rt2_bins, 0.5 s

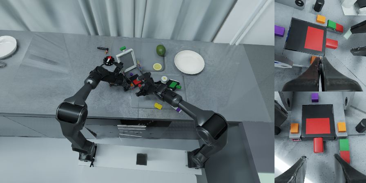R 346 11 57, 51 37 -78, 58 -81 0, 35. L 367 98 68, 25 -65 -72, -69 -64 34, 0. Camera -115 28 873, 47 2 -88, 6 -100 1

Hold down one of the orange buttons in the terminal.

0 137 135 117 128 128 128 164 130 122 115 126 128 130 255
